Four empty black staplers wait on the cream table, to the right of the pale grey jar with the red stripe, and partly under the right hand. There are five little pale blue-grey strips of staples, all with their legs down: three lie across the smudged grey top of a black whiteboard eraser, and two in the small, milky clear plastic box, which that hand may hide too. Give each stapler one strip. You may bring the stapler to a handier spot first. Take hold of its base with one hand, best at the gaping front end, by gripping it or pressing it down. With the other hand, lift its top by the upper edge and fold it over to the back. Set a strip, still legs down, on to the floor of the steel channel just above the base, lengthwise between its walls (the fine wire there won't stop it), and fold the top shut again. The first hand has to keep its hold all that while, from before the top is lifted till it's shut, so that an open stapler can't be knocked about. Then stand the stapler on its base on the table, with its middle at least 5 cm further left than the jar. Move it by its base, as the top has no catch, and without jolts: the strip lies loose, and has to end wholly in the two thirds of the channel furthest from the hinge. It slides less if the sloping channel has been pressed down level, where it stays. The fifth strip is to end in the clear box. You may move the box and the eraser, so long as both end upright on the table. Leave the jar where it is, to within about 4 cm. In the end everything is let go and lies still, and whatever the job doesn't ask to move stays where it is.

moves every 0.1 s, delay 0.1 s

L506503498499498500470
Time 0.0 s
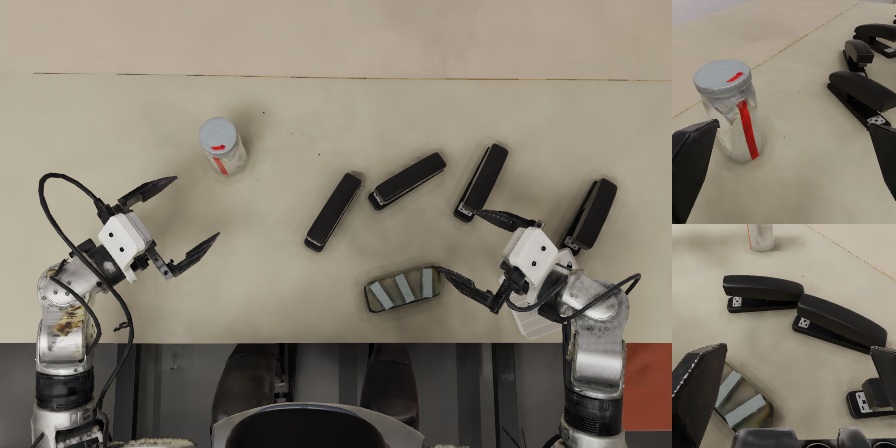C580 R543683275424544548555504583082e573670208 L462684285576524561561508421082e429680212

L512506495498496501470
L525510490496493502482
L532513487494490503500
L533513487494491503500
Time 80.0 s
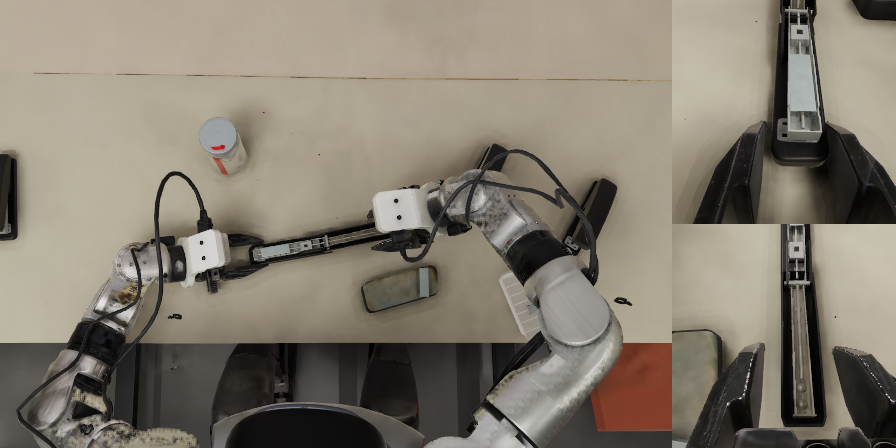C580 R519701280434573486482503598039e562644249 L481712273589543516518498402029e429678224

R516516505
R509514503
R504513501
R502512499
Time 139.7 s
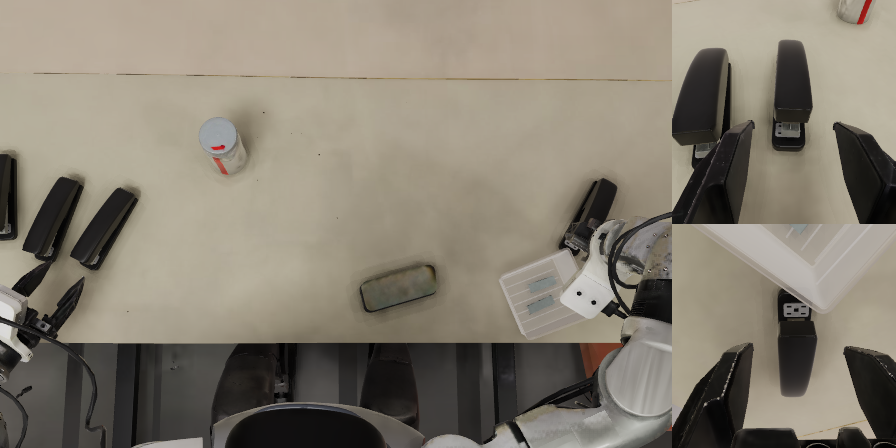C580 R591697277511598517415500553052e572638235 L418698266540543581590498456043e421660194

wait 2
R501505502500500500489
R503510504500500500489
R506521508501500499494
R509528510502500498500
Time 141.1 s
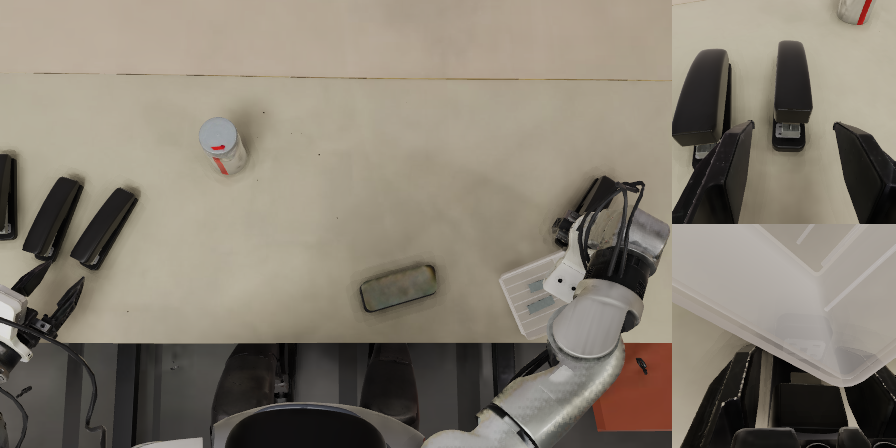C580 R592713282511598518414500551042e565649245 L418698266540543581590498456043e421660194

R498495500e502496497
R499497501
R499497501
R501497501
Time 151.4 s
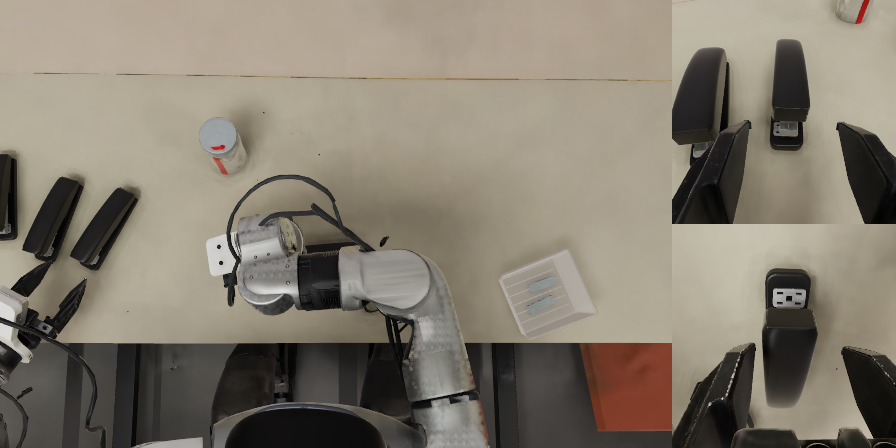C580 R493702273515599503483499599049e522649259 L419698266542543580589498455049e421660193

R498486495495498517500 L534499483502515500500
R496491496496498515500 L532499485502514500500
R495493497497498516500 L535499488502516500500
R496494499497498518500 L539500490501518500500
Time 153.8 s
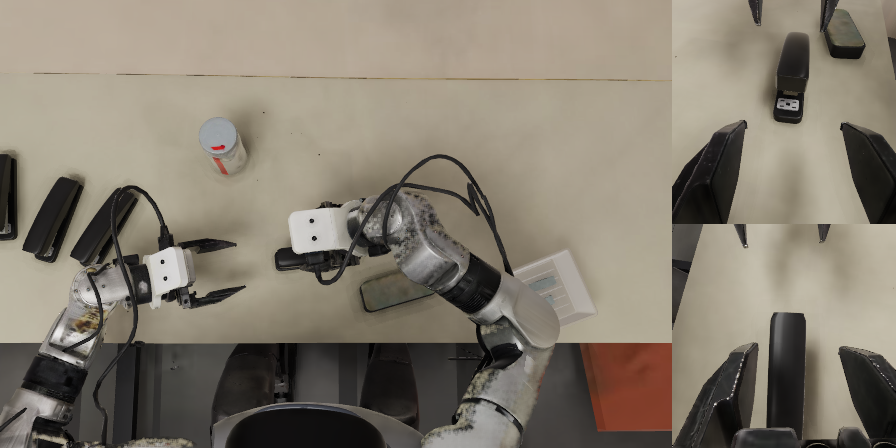C580 R493695273434575488483501599046e556665248 L475698268590538521523499403051e422670215

R499495499500499505500 L508502503499504500500
R499496499500499504500 L507502502499503500500
R499496499499500503500 L505502501
R499496499 L503502500
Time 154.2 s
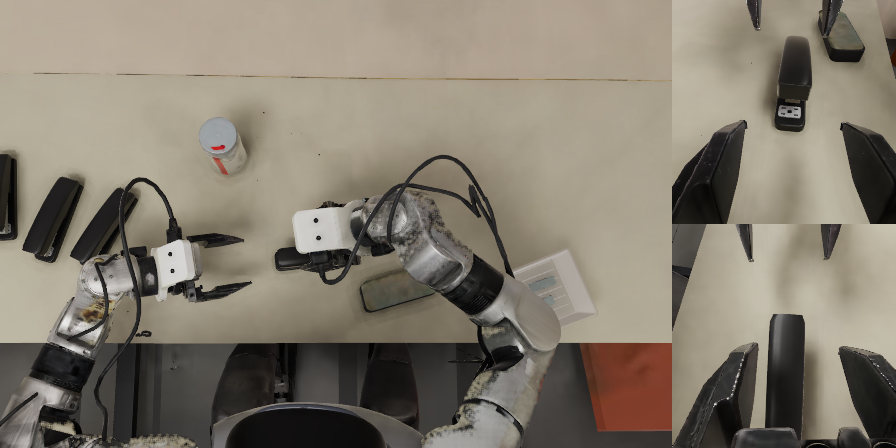C580 R493695273432572488483500599046e556665248 L477698269591537518520498402051e423671217

R499496499 L502501500
R499497499 L502500500
R499498499 L502500500
L502500500
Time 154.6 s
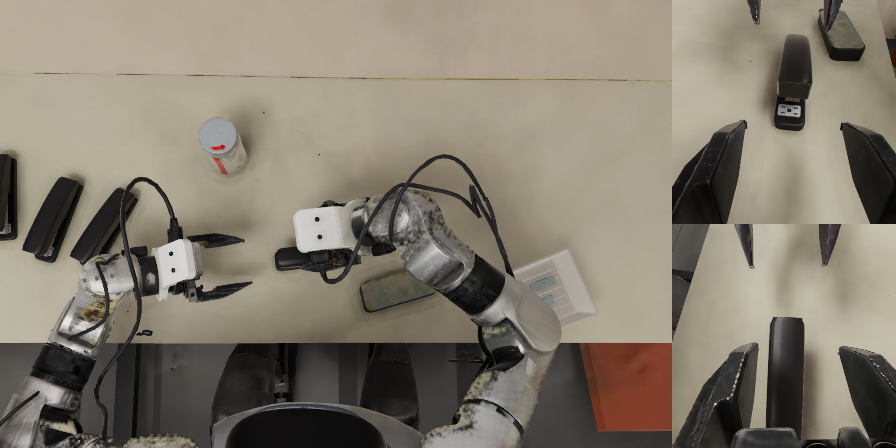C580 R493694273431571488483501599046e556665248 L477699269591537517520497402051e423672217

hold
hold
hold
hold
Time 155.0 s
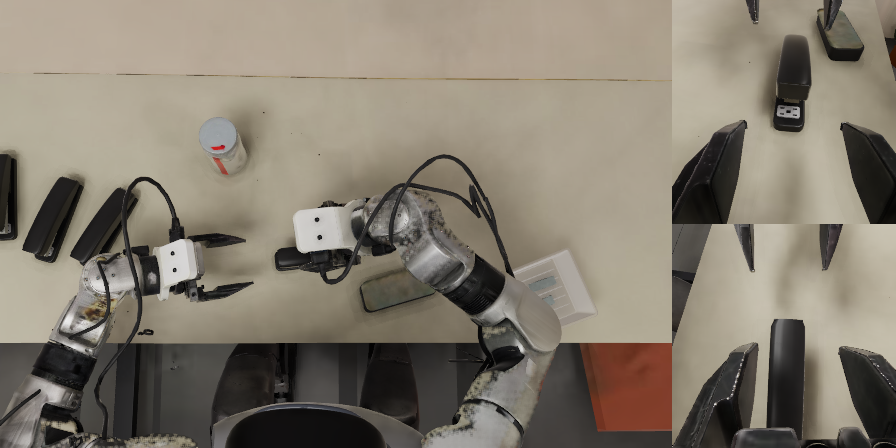C580 R493694273431571487483501598046e556665248 L477699269591538517519498402051e423672218

L505504501501501500490
L510509502501502500490
L517518504501503500494
L522526504500504501500
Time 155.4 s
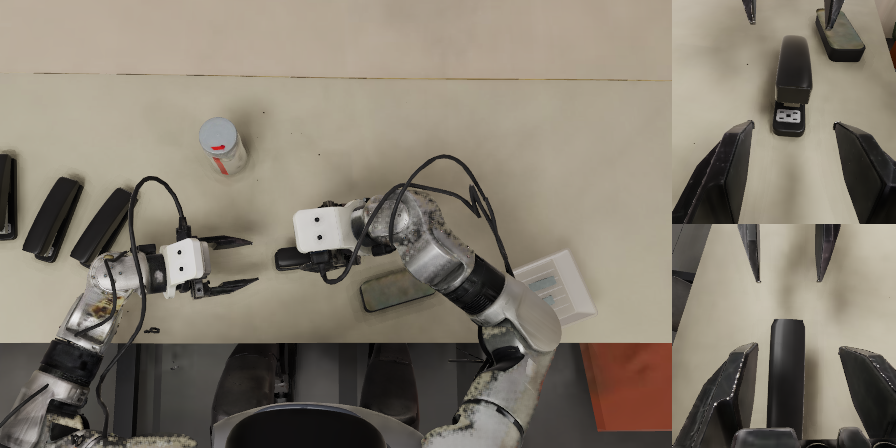C580 R493694273431571487483501599046e556666248 L480700269592537515517498401043e425674219

R495507497500501500492 L524529503500504502500
R489513495500502500492 L522529502500504502500
R483523493 L516524501500503502500
R481529492501502499500 L512518501
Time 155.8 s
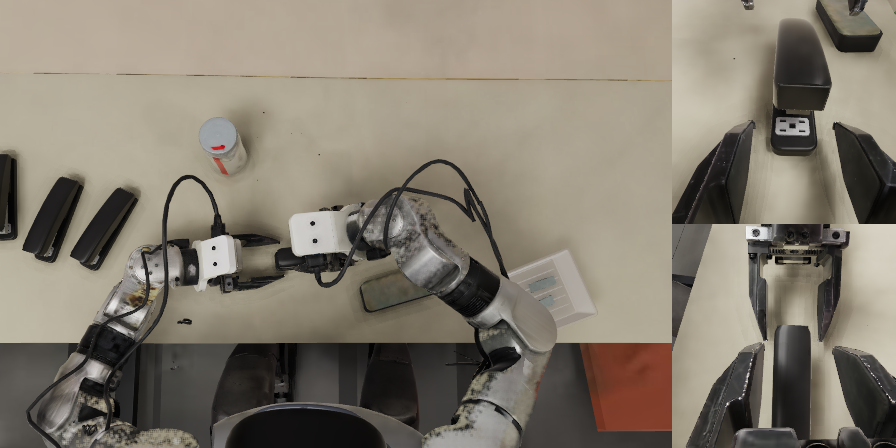C580 R490696272430570487484502599039e555667247 L488709271592537511513499401042e431680223

R487527495 L506510500
R493523498 L503504499
R497513501
R498506500
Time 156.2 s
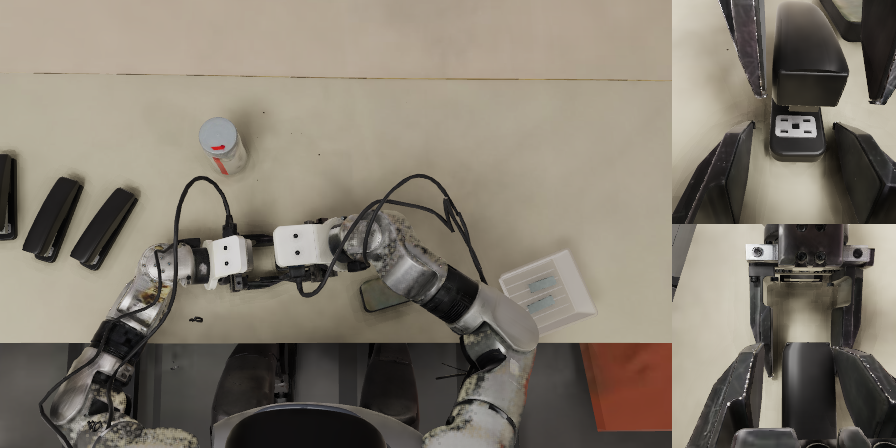C580 R486704270430571489486502599039e552672246 L490712271592538510512499401042e433682225

R498502500 L501501499500500500460
R498502499 L501501499500500500460
R498502499501499500483 L501501499499500500472
R498501499501500500483 L501501499499500500472
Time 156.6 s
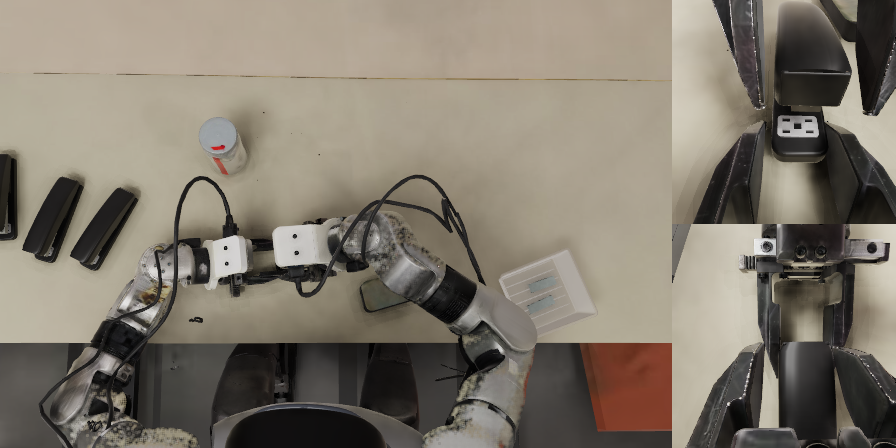C580 R486705270430571489486502599035e552672246 L490712271592538511512499401029e433682225

R499501500500500500491 L501501499499500500472
R499501498
R499501498
hold
R502495499500500500506
R505490500
R511479500
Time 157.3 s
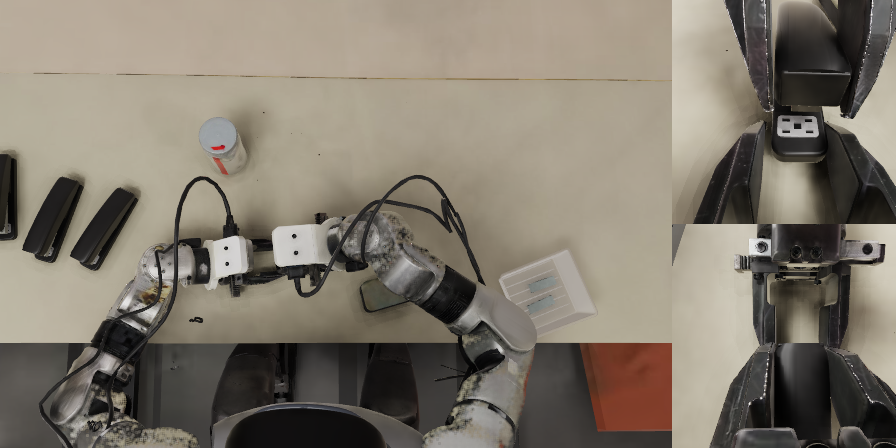C580 R486705271430571491487500599026e552672246 L490712271592538510511499401029e433682225

R516469503
R523465504 L498501500
R528467505 L498501500
R522475504 L498501500
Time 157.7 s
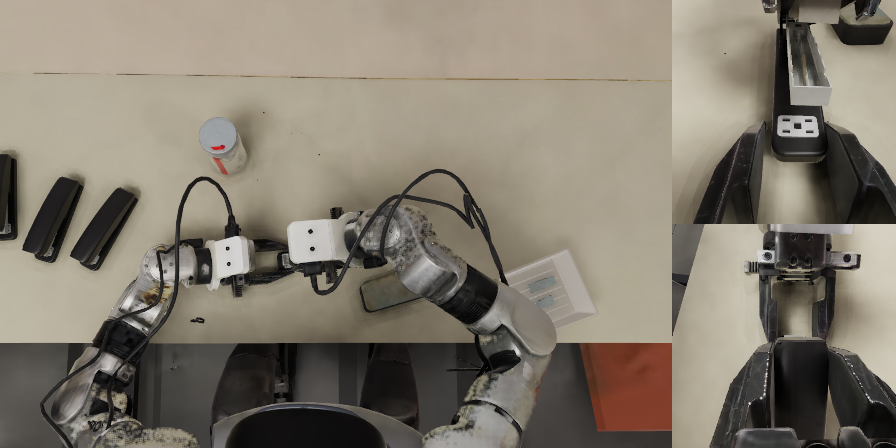C580 R492696271431571491487500599026e557668246 L491712271592537510511499401029e433682225

R524480505 L498501500
R530481506 L498501500
R526484506 L498501500
R529489507
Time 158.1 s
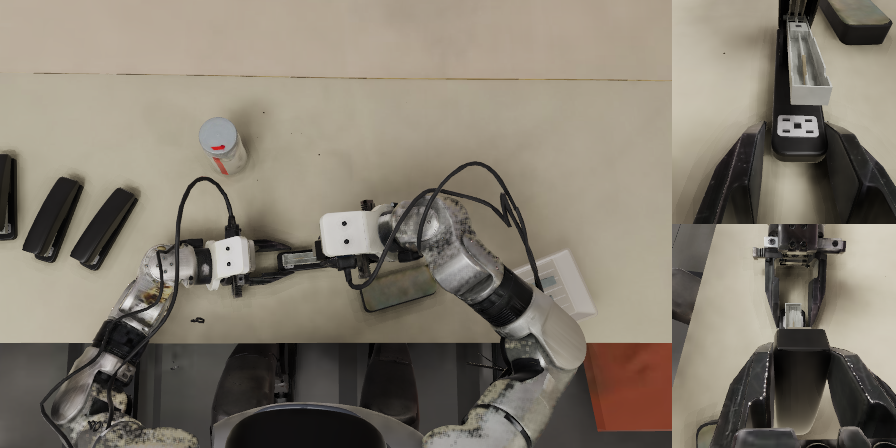C580 R502690272431572490486501599026e563663243 L491712271592537510511499401029e433682225

R534492507
R530493507
R530499508
R535505509
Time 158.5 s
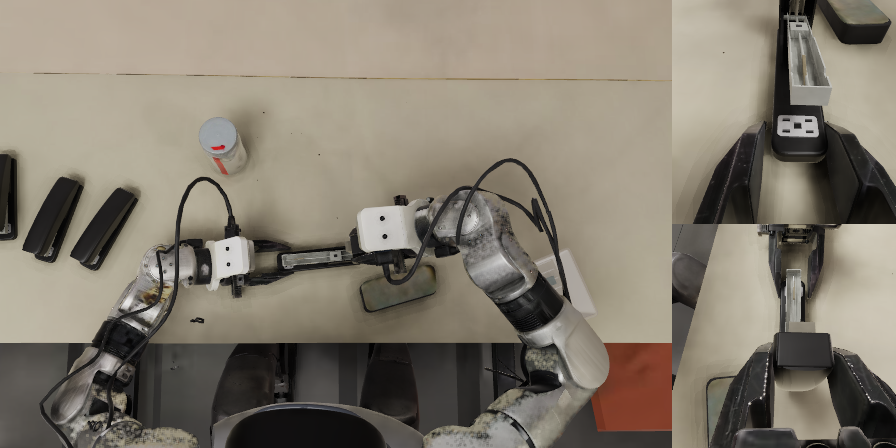C580 R511689273430571489485501599027e567661239 L491712271592537510511499401029e433682225

R531505509
R531510508
R535517509e506495493
R531516508500503498500e506493495
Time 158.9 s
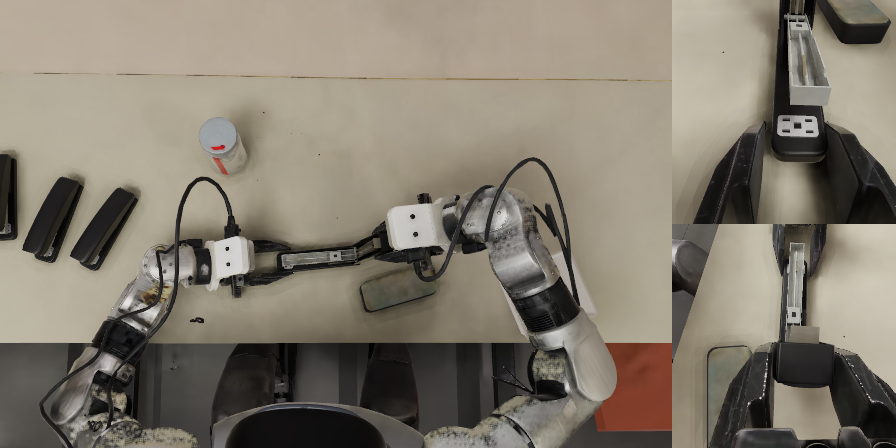C580 R519691274429569488483500599027e569662237 L491712271592537510511499401029e433682225

R527521507500502498500
R526526506
R525531505500502498500
R521531504500503498500
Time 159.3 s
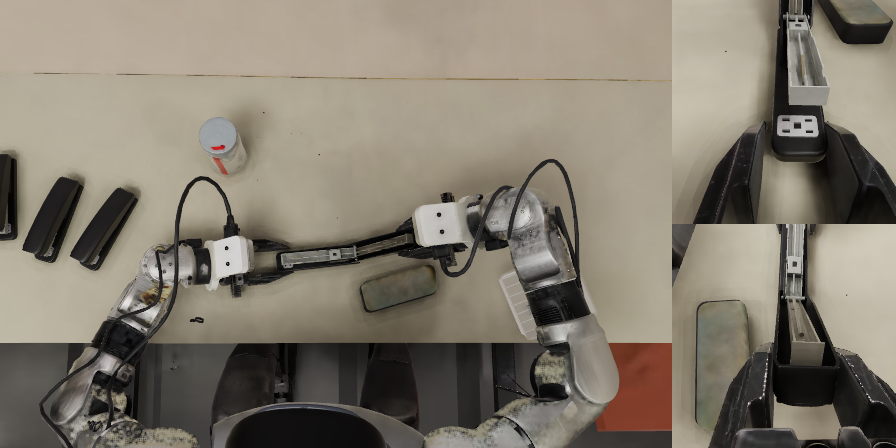C580 R528699276429569488484500599027e569662236 L490712271592537510512498401029e433682225

R513518502500502498518
R508508501500501498518
R504500502501501499511
R503499503
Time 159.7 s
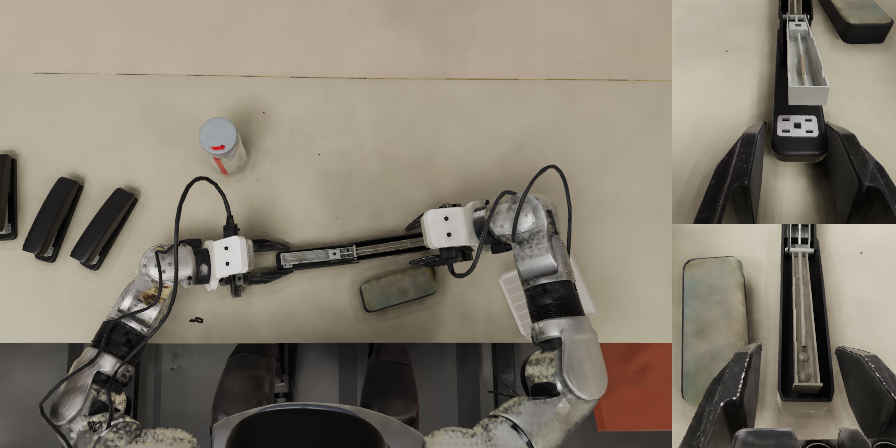C580 R531706276430571488485502599043e568665236 L490712271592537511512499401029e433682225

R503498503
R503498503
R502498503
R502498503
R501498502
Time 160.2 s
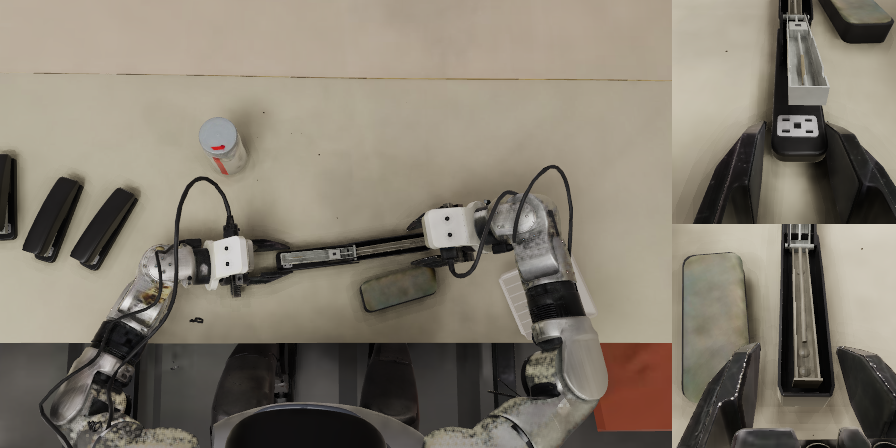C580 R532706276431571488485502599044e568665236 L490712271592538511512499401029e433682225

R500498502e502492502
R500498501e502491503
R499493499
R499488498
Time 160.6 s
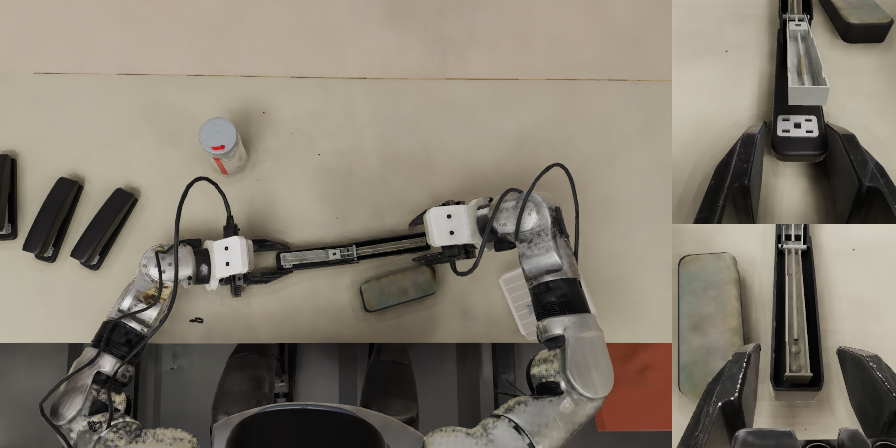C580 R532705277431572490486500599044e568663236 L490712271592538511512499401029e433682225

R505476497500499499478
R509469496500499498478
R521476492501497495488
R529488488501495493500
